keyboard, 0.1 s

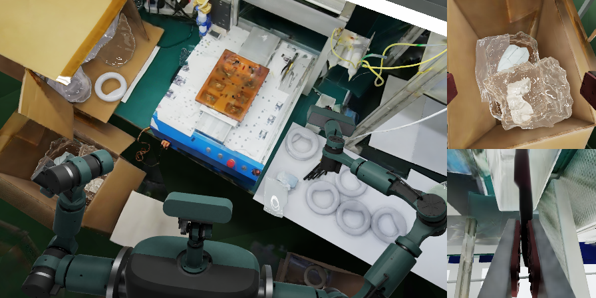R 386 1079 466, 20 71 68, -94 -4 33, 4. L -623 1169 265, -50 76 41, 63 -1 78, 86. Camera 1275, 0 96 28, 100 0 0

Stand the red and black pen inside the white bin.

R> f16 x4 L> x1
